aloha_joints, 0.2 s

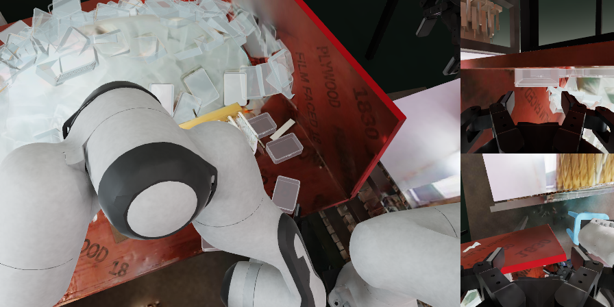R joints -4 -46 -11 -137 -8 91 34, 287 -416 431, -1 0 -100, -100 -1 1, 85. L joints -51 41 -32 -142 132 87 -29, 222 -173 42, 87 -46 -19, 47 88 1, 61. Camera -111 29 900, 50 -11 -86, -22 -98 0
[-0.887, 0.712, -0.555, -2.475, 2.298, 1.516, -0.514, 0.72, -0.070, -0.811, -0.186, -2.396, -0.134, 1.583, 0.587, 1.00]

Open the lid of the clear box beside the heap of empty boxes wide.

[-0.887, 0.712, -0.544, -2.478, 2.328, 1.515, -0.524, 0.87, -0.070, -0.811, -0.186, -2.396, -0.134, 1.583, 0.587, 1.00]
